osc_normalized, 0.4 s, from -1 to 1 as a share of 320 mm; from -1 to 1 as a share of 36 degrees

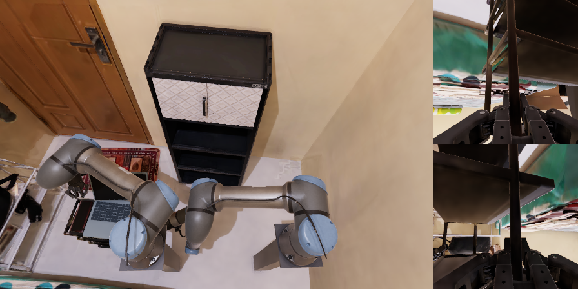R 135 397 462, -24 87 -42, -96 -27 0, 15. L 308 792 480, -78 -25 -57, 31 -95 0, 15. Camera -137 40 1870, 51 -3 -86, -2 -100 2

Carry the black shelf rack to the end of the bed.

[-0.001, -0.001, 0.001, 0.005, -0.001, 0.003, -0.16, 0.001, 0.000, -0.002, -0.003, 0.001, -0.016, -0.16]
